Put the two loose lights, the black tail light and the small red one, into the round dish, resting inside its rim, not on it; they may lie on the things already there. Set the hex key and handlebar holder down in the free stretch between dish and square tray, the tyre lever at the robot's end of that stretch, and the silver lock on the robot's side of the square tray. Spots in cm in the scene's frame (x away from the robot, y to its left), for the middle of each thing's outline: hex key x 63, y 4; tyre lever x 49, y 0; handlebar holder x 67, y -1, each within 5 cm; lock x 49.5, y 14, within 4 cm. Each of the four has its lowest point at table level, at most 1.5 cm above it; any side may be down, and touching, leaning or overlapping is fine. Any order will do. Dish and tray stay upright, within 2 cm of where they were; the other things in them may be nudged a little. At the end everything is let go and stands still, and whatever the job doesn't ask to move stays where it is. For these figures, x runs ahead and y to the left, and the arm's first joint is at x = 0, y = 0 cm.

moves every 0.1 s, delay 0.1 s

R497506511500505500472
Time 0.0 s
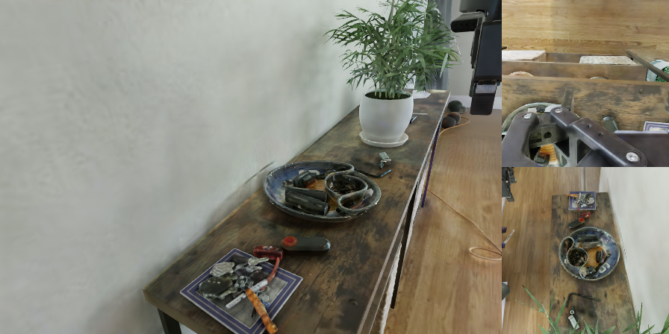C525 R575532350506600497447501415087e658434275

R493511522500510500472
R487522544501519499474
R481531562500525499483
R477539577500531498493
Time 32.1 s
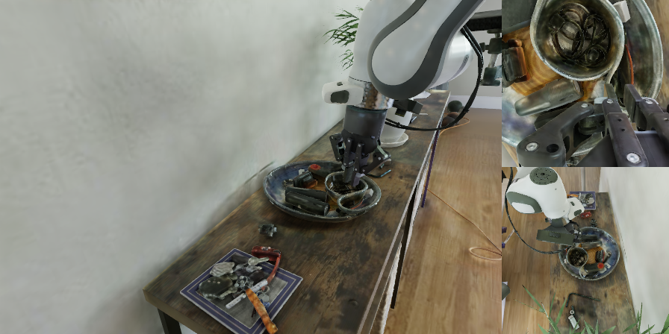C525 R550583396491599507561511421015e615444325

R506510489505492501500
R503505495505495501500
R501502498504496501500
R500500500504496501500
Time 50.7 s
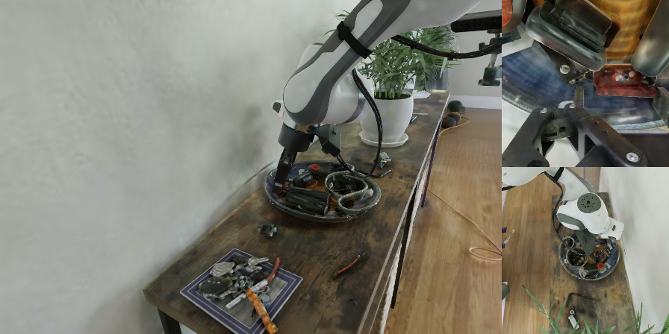C525 R511596423470595509474501403070e598472344

R549450504496509495460
R572460507493518491460
R590476511492525488460
R598487513491529487467
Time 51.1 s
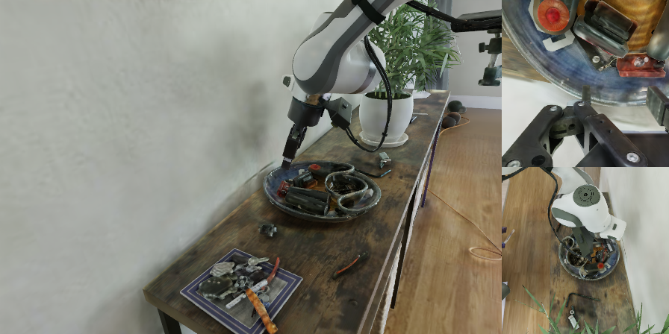C525 R522583430473596512465502406053e602465342

R599497513490529487476
R597503513490529487485
R589508511490528488494
R582510510490526489500
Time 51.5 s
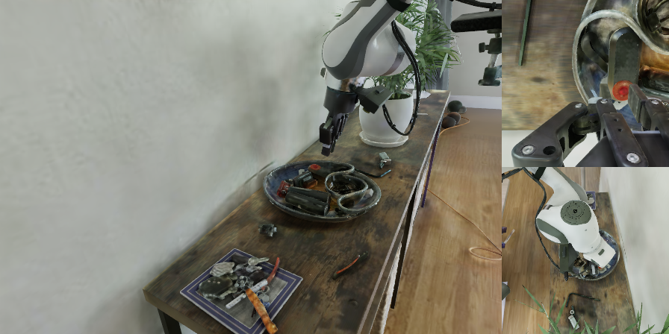C525 R549582439487599510440500420024e606461341

R570513508490525490500
R560517508490524490500
R547523508492517492500
R537529508495511494500
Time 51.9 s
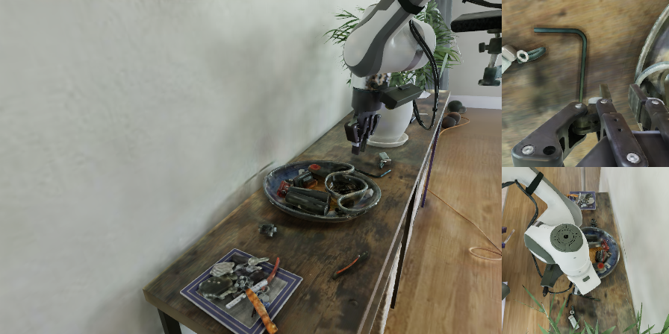C525 R570586443496600504423499437024e608462343

R525533505496506496500
R516534502497504497500
R509529501498503498500
R504523502
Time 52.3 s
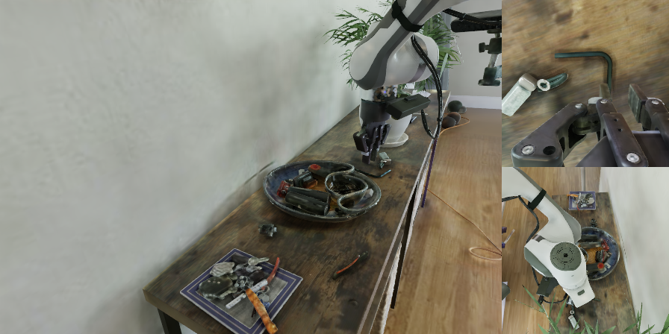C525 R577594444499600501419500441024e608466347

R502514501
R502507501
R502503501
R502501500
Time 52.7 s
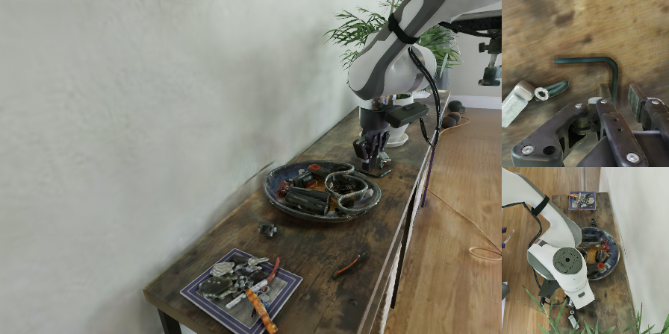C525 R578599445500600501419500441024e608469349

R502502500
R502502499
R502502499
R502501500
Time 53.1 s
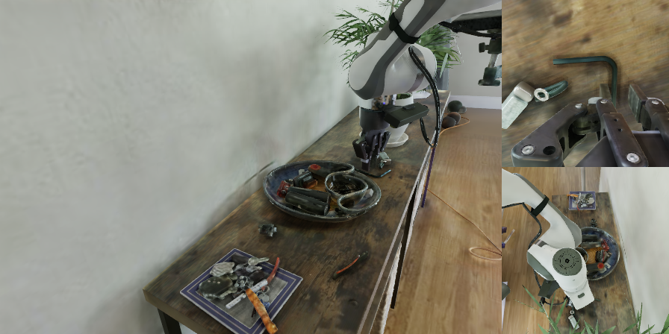C525 R578599445499600500418499443024e608469349

hold
hold
hold
hold
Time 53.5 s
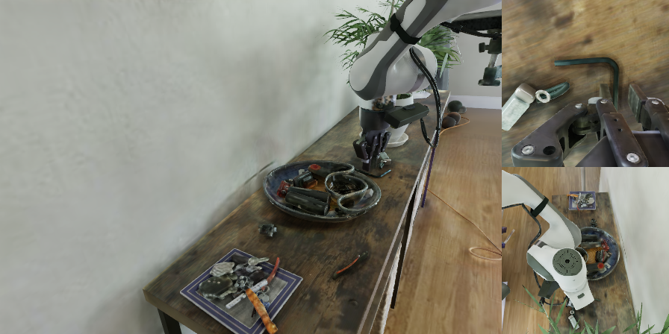C525 R578599445500600500418500443024e609469349

hold
hold
R501507499500497499500
R501514498500494499500
R500516498500494500500
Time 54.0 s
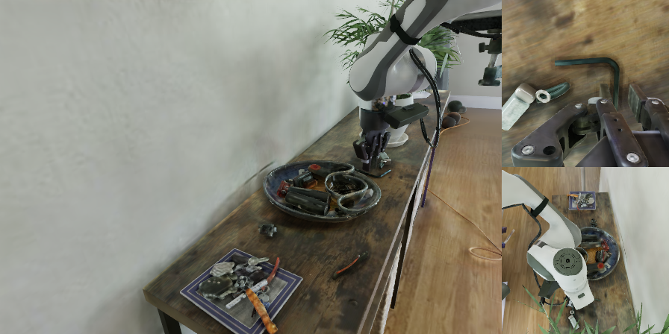C525 R578600445501600500419501442024e609470350

R499516499500495500500
R500511501500496501500
R500505503501497501500
R500501504501497501500
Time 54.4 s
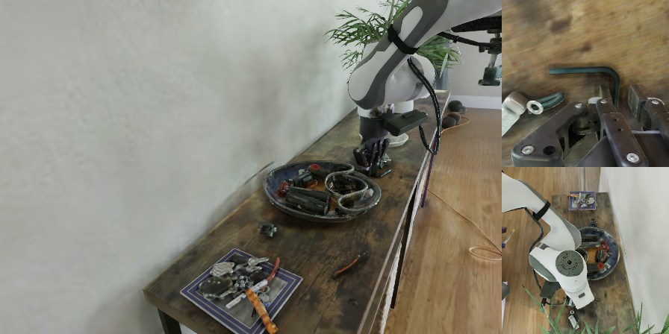C525 R578604443501600499420501440024e608472351

R500500500500500500500
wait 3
R500500500500500500476
R500500499500500500476
R500500499500500500479
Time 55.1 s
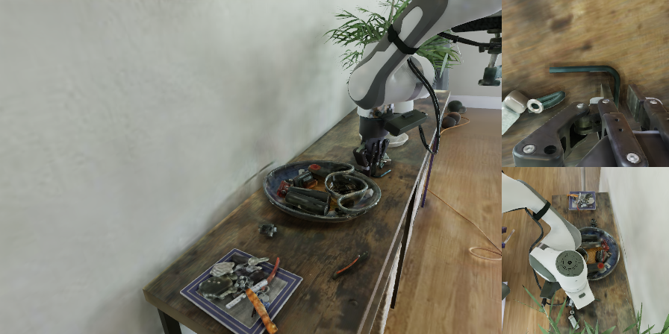C525 R578604444501600499420501440017e608472351

R500500499500500500488
R500500499500500500495
R500500499500500500495
R500500499500500500495
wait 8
R500487499
R500473499
R497453496
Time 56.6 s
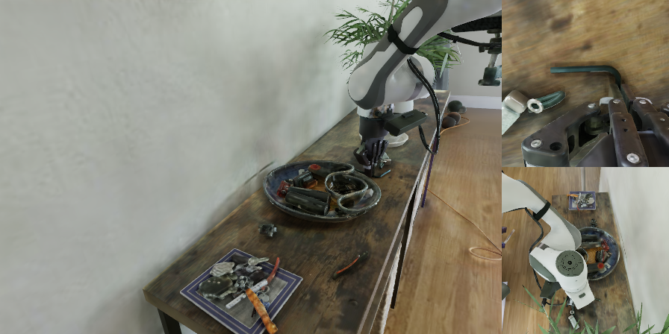C525 R578604444501600499420501440006e608471350

R495435492
R484435471499496499495
R474443452499493499495
R463459430498489499495
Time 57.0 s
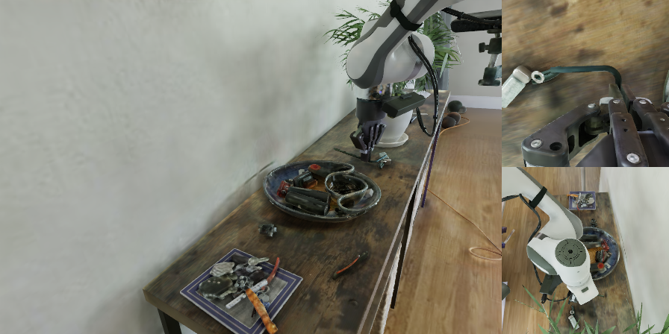C525 R573590443500600501421501438006e608465346

R456472416498487498495
R454480411499486499495
R453483412500486499495
R454486416501487500495
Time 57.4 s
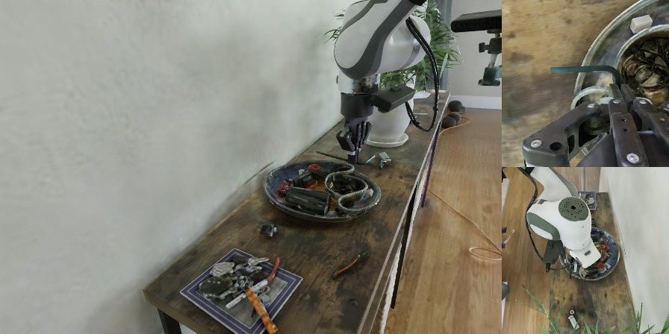C525 R557584421501600498430500429006e606455334

R455487419502487500495
R455489421502487501495
R455491422502486501495
R456494425502487501495
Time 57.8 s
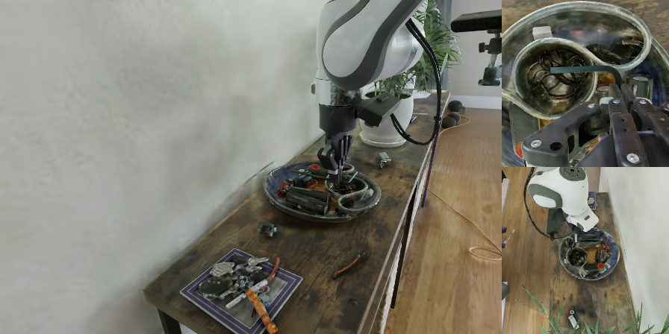C525 R540583396501600498441499419006e603449324

R456496429502487501495
R461498438502488501495
R465499446502489501495
R472501458502490501495
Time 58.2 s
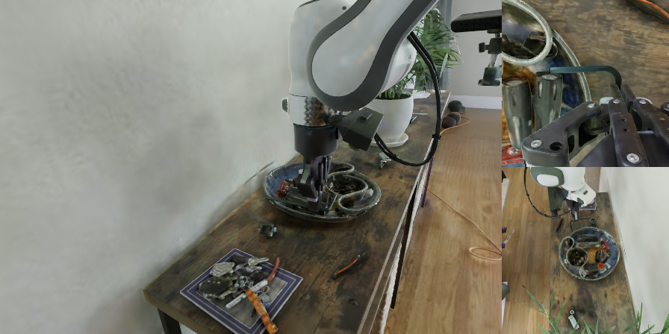C525 R525584373501600498453499412006e600448318

R477504467502491501495
R482511476502494501495
R485519482502497501495
R490528491
